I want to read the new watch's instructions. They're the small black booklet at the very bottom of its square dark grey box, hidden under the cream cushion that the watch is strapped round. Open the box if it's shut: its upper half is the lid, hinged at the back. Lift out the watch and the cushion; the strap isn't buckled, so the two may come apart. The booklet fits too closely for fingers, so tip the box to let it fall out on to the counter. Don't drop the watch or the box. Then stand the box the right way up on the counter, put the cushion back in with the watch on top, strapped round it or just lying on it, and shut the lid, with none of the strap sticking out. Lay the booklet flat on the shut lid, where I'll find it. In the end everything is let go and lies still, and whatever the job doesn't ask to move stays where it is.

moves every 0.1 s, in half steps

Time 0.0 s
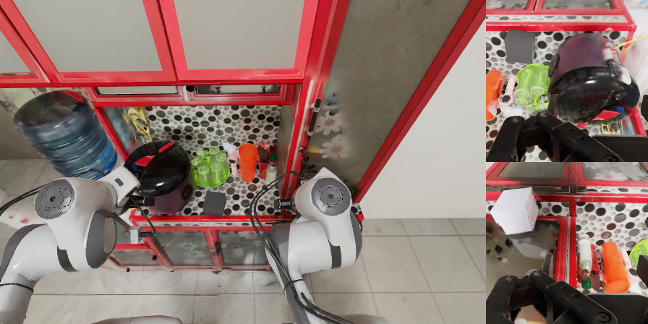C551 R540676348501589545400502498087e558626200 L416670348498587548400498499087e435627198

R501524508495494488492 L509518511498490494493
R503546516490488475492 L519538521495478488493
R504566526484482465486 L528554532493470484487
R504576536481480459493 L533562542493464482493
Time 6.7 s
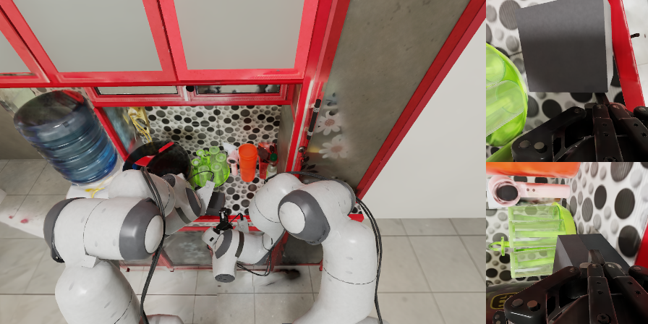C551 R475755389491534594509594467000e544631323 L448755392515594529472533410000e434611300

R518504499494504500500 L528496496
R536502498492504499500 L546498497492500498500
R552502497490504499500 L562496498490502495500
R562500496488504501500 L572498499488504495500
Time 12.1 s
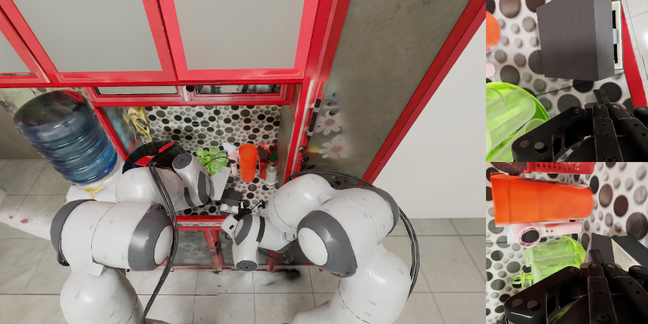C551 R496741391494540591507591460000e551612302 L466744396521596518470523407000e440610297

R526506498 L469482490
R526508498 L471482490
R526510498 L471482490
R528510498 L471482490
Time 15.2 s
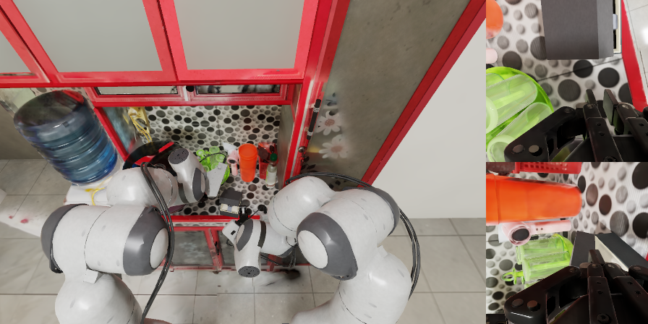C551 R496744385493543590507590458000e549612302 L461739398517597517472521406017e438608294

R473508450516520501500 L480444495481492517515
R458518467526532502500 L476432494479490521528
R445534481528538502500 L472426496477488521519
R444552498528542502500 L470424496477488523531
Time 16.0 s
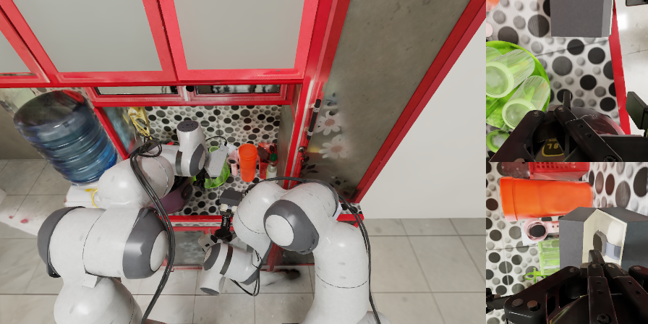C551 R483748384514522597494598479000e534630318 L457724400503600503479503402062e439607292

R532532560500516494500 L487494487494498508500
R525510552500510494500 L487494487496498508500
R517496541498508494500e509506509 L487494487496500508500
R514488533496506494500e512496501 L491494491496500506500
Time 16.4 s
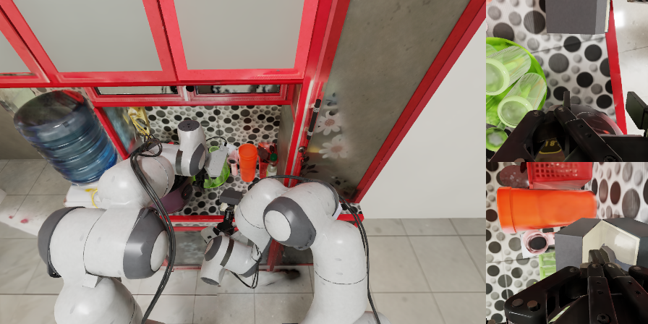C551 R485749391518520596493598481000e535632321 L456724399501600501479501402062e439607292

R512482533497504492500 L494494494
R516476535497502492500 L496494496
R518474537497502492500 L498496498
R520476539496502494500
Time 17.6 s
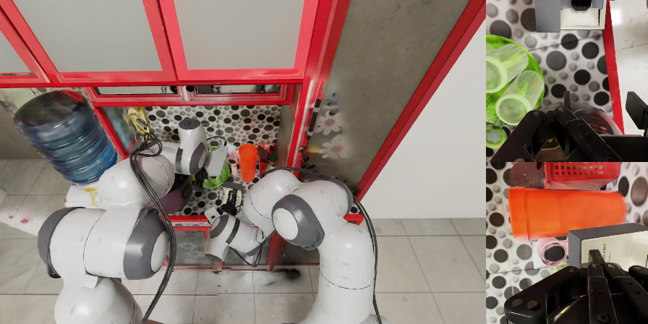C551 R489741408519520596493598481000e540629320 L455723399500600500479500402062e439607292

R517504547496502494500
R517508547496502494500
R515512549496502494500
R514512537496502494500
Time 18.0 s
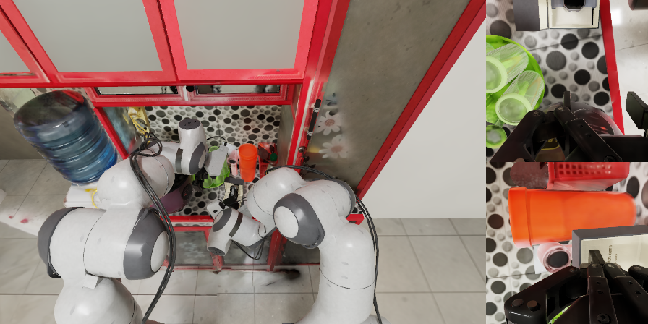C551 R490740413518520596493598481000e541629320 L455723399500600500479500402062e439607292

R510514525496504494500
R507516514496504494500
R503516510496502494500
R499508480496502494516
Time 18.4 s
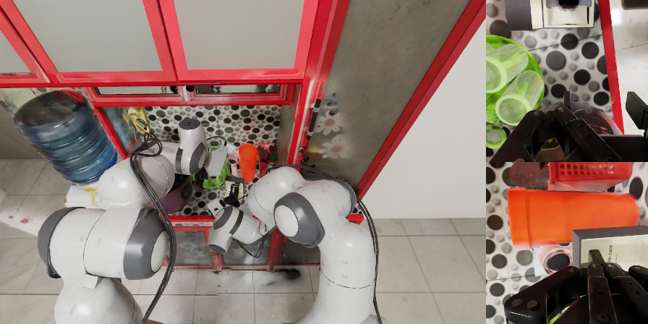C551 R491740415519520596494598480001e542629321 L455723398500600500479500402062e439607292

R493502451496502494516
R489494427498504496514e483480477
R498480408498504496514e487460459
R511464396498502496510
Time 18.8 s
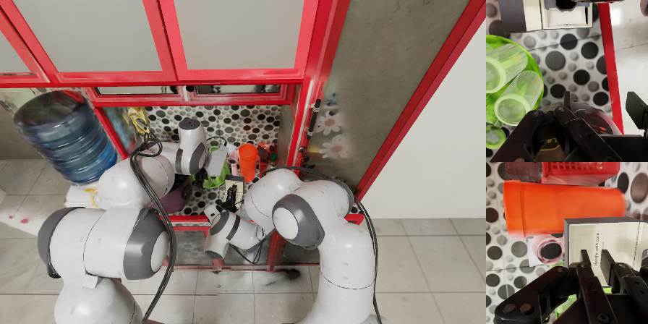C551 R487741407517523596495597477022e540628319 L455724398500600500479499402062e439607292

R521456395498502496508
R540448400498500498500 L526514500
R554444407496498498500 L552530499
R564444410494496500500 L576544501
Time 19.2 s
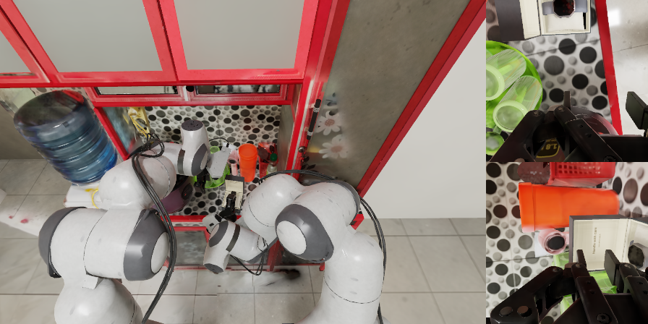C551 R488736395514525596496597476026e541619310 L459725397500600499478499402062e440607292

R561456430494498500500 L566544506
R565454430494498498500 L567552514
R563456428492498499500 L567558518
R561456424492498499500 L571560520
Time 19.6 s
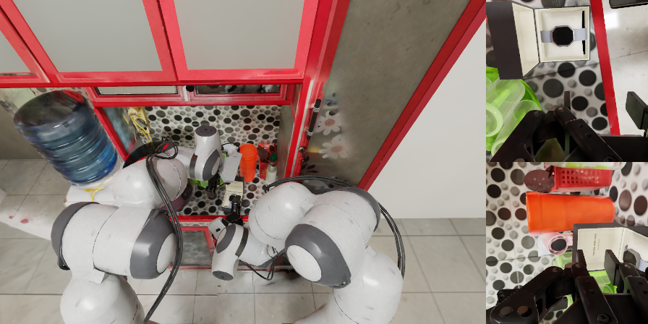C551 R492731388511528595497596472026e543611299 L468729395500600498478498402062e442609294

R556458433494498500500 L563552524
R554458437496498498500 L540538527
R552464443 L520524529
R549468449496502498500 L508514533506498500500
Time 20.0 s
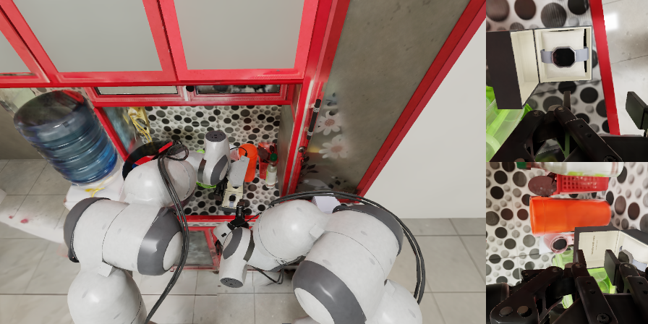C551 R497726379507532594498595468026e544604282 L475734394500600498478498402062e445610297

R545472457498502500500 L504510532506498500500
R540476464 L504510530
R538480468498502500500 L504512528
R536486472 L502512524
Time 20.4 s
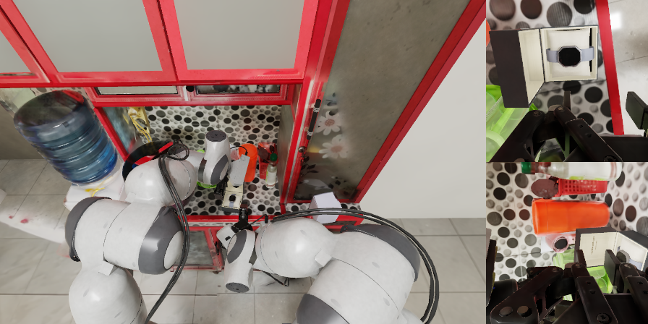C551 R499723375505534594498594466026e544602271 L476735396500600500479500402062e445611297

R534486474 L501510518
R534488476 L499508510
R531490478498504500500 L500502506
R529494482
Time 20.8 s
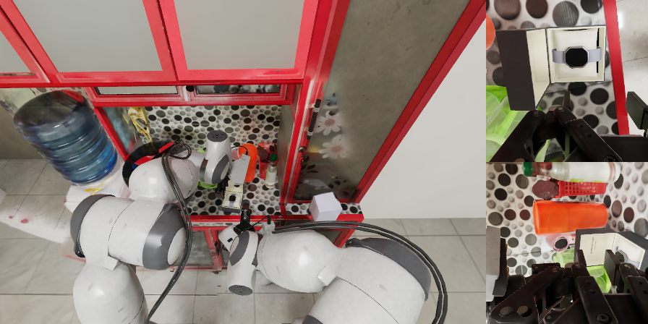C551 R501721372504535594498594466026e544602265 L476736398500600500479500402062e445612299

R527496486 L498496498
R525498490500506498500 L496496498
R522500493500506498500 L496498496
R520502493500506500500 L498498496
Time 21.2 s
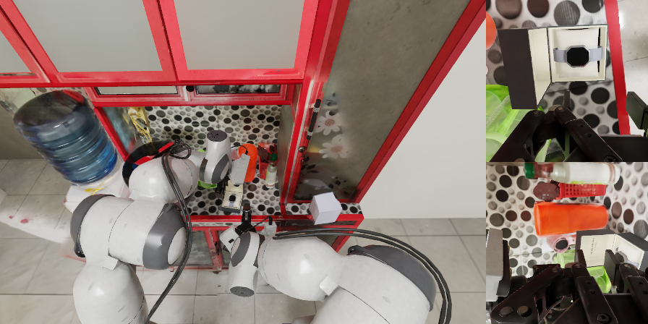C551 R502721372504534594498594466026e544601262 L476736398500600500479500402062e445612299

R516502495 L498498496
R512502497 L498498496
R506500498 L498498496
L498498496
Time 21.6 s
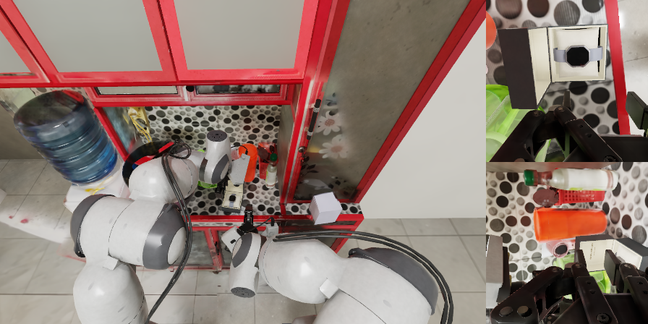C551 R504721371506534594498594466026e543601261 L476736398500600500479500402062e445612299

L498498496
L500498496
L500498494
L500498494
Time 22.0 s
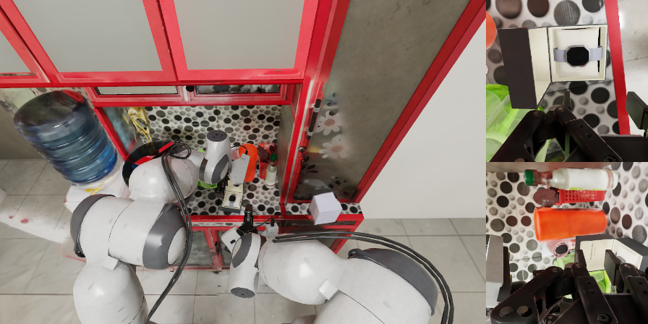C551 R504721371506534594498594466026e543601261 L476736398500600500479500402062e445612299

L500498494
L500498494
L500498494
L500498496
L500498496
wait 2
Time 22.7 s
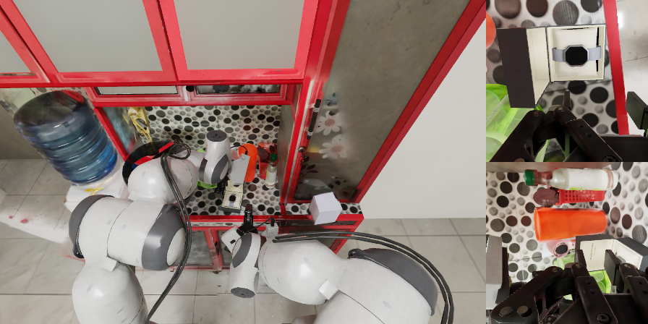C551 R504721371506534594498594466026e543601261 L476736398500600500479500402062e445612299

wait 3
L507526516500494500500
L514550533500490500500
L516558539500488500500
L515580541500492500500
L516588539502494500500
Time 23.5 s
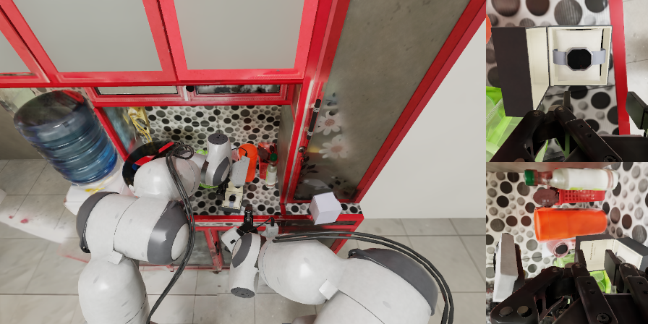C551 R504721371506534594498594466026e543601261 L476740399499600499482499402062e446614302

L514578535
L512570531
L510560529
L510544529
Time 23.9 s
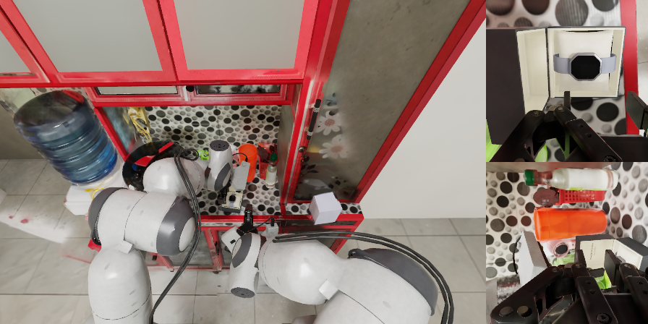C551 R504721371506534594498594466026e543601261 L477751400500600499483499402062e448618308

L510538527
L510536527
L508536527
L508536525
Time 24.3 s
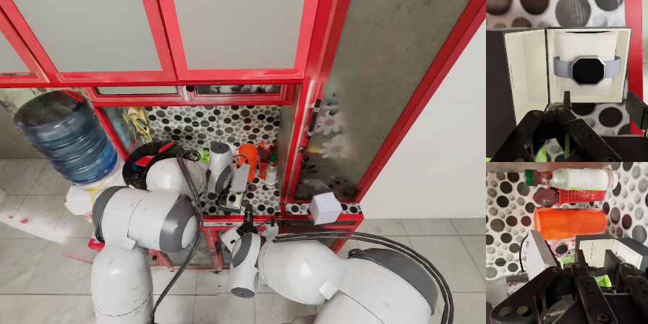C551 R504721371506534594498594466026e543601261 L477754400500600499483499402062e448619309

L508530525
L508530525
L508530525
L508528525
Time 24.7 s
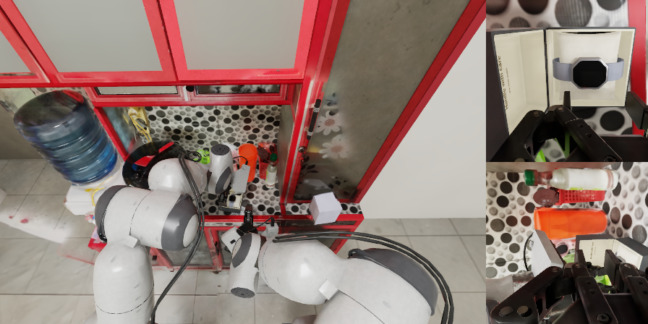C551 R504721371506534594498594466026e543601261 L477756400500600499483499402062e449621311

L507530522
L507532520
L507528520
L507524520
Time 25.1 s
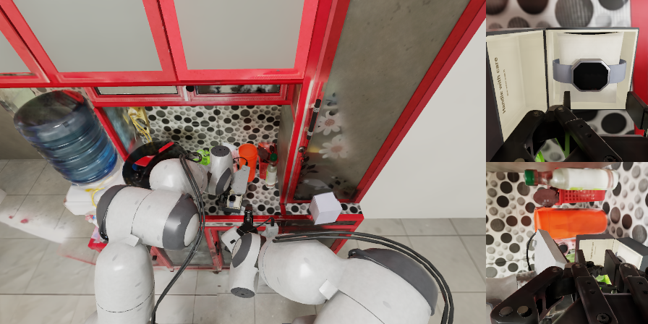C551 R504721371506534594498594466026e543601261 L477758400500600499483499402062e449621311

L507522518
L507522518
L507522516
L505520512
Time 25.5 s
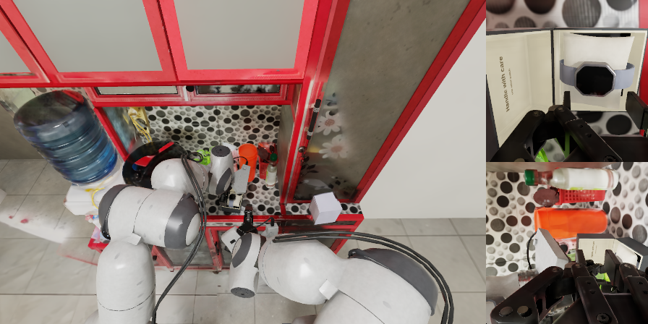C551 R504721371506534594498594466026e543601261 L477759402500600501484501401062e450622312

L504518506
L502516500
L500514496
L498512494
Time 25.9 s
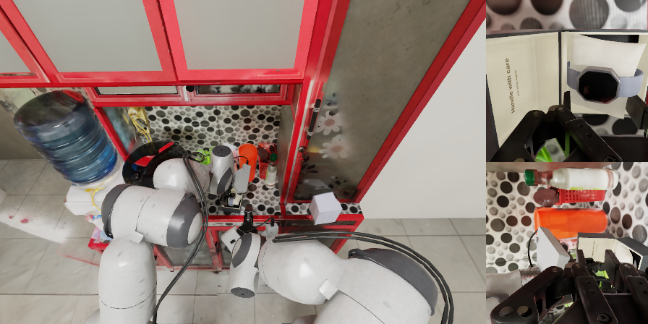C551 R504721371506534594498594466026e543601261 L478759403500600502484502401062e450623313

L499510492
L499510492
L499510492
L499510492
L499510492
L497502492
L497496490
L495494490496500500507
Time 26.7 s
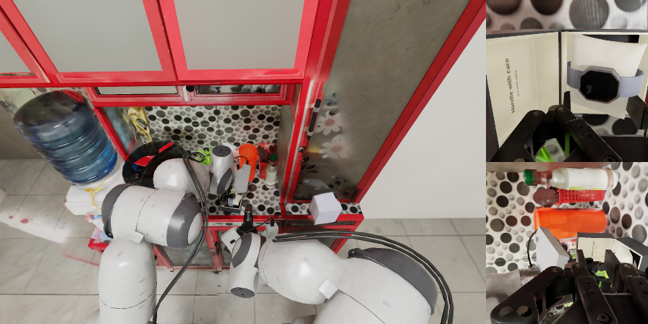C551 R504721371506534594498594466026e543601261 L478759403500600502484502401062e450623313

L495494488496500500507
L495494488496500500505
L495490490
L495490490
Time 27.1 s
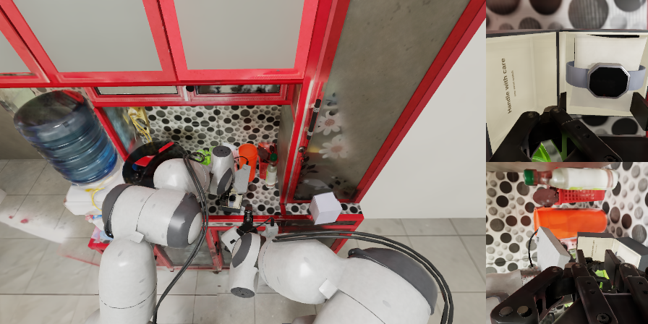C551 R504721371506534594498594466026e543601261 L478760403500600501484501401069e450623313

L495490490
L495490490
L495490490
L495490492
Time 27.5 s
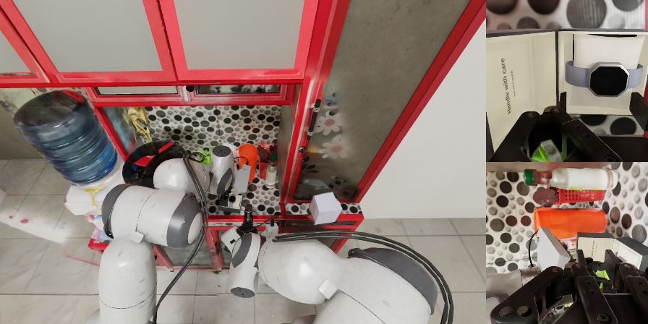C551 R504721371506534594498594466026e543601261 L478760403500600501484501401069e450623313

L496490494
L496492494
L498492498
L498492498
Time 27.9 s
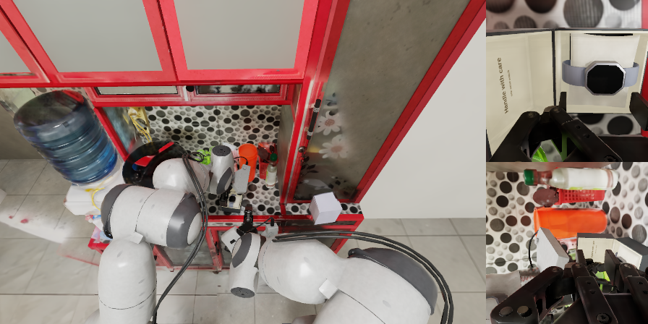C551 R504721371506534594498594466026e543601261 L477759402499600500484500401069e450623313

L500494500
L500496500
hold
hold
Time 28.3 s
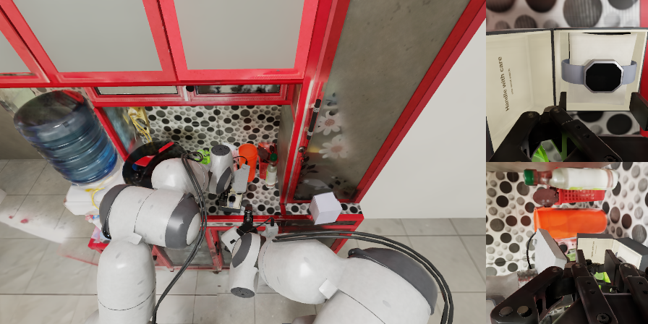C551 R504721371506534594498594466026e543601261 L477758402500600500484500401069e450622312

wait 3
L502504500500498500492
L502506500500496500492
L502512500500496500494
L502516500
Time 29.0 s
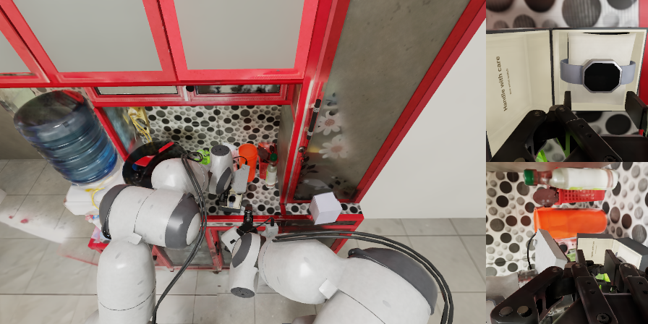C551 R504721371506534594498594466026e543601261 L477759402500600499484499401060e450622312

L502516500
L502514502
L504514504
L504514504
L504514504
L504514504
L504514504
L504512504
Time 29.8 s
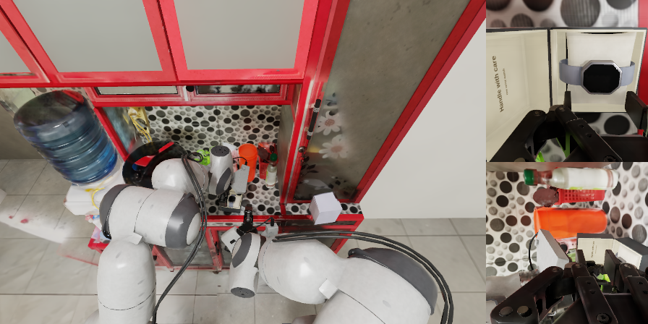C551 R504721371506534594498594466026e543601261 L477759401500600499485499401060e450622312

L504510504
L504510504
L505510508
L507510510
L507510510
L507510510
L507510510
L507510510
L507510510
L507510510
L507510510
L507510510
L505504508
L506498506
L506498506
L506498506
L506498506
L506498506
L505500508
L505504508
L507506510
L507510510
L507510510
L507510510
L507510510
L507510510
L507510510
L507510510
L507510510
L507510510
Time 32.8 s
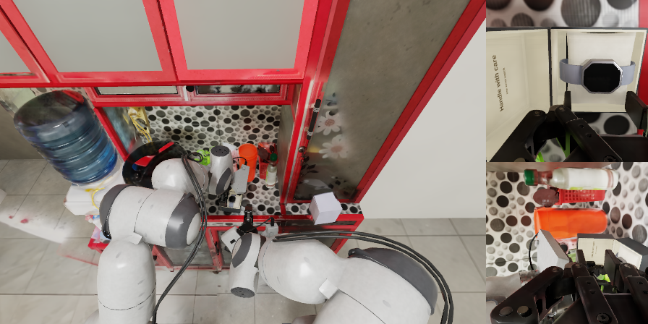C551 R504721371506534594498594466026e543601261 L477759401500600499486499401060e450622312

L507510510502500500460
L507510510502500500460
L507510510502500500460
L505510508502502500460
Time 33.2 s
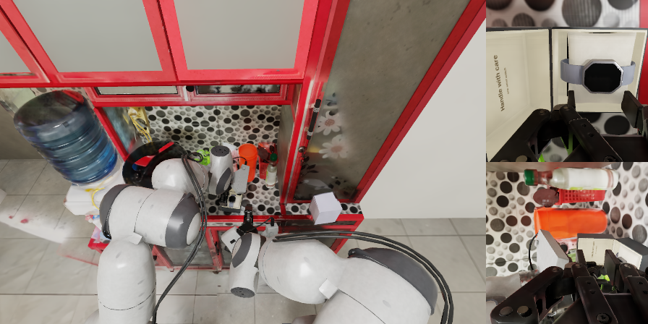C551 R504721371506534594498594466026e543601261 L477759401500600499486499401054e450622312

L505510508502502500460
L505510508502502500460
L505510508
L505510508
L505510508
L505510508
L505510508
L505510508
L505510508
L505510508
L505510508
L505510508
L505510508
L505510508
L505496508
L504480506
L504466504
L502450502
L502422500
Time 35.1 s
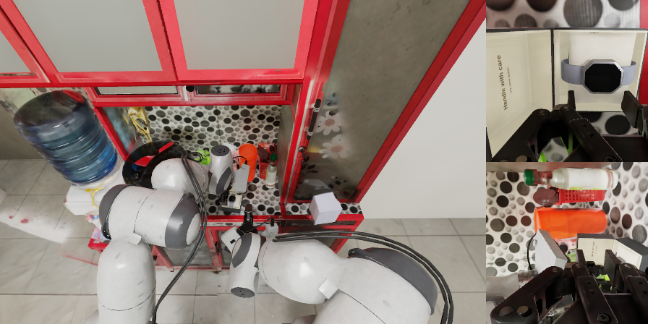C551 R504721371506534594498594466026e543601261 L477758402500600500486500401054e449622312

L500398498
L494380494498498502490
L491370489
L489384489498496502490
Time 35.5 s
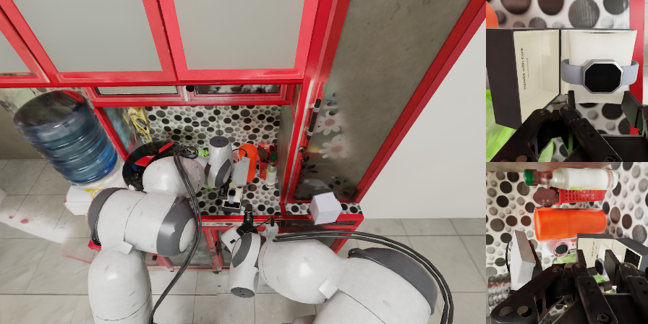C551 R504721371506534594498594466026e543601261 L478747403501600501486501401054e448618307

L477388491498488502490
L464394492498480502490
L460402491498478502490
R490508527 L454408493498474502490
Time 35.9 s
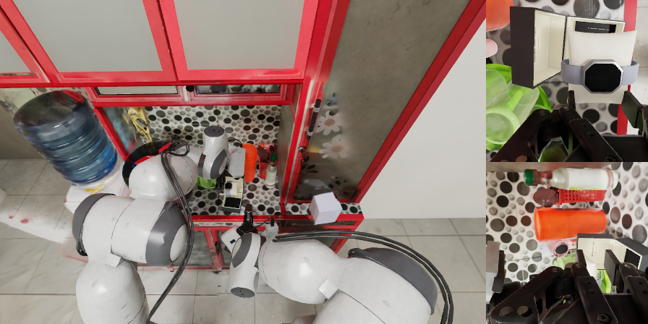C551 R504721371506534594498594466026e543601262 L473733403500600501496501400054e445612300

R481516553498498502500 L452412493496470502490
R471528578 L448414495496466500490
R478530567494498504500 L462432494498476500490
R477536573494500506500 L462432496498476500490
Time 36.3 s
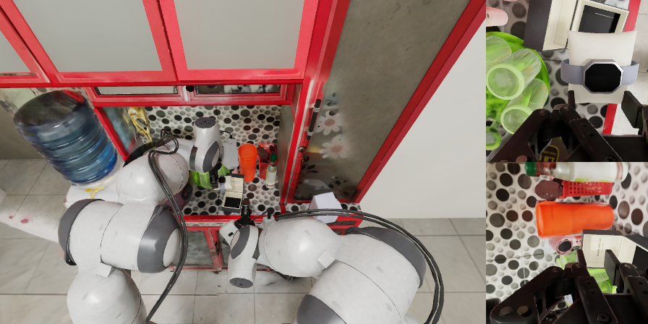C551 R501722379504533594498594467026e544602272 L467724403500600501511501401054e443610296

R473538578494498506500 L458432493496472500490
R466536588496498506500 L452424495496468500490
R474530568496498504500 L460436495498476500490
R473534572494498504500 L458430495498476500490
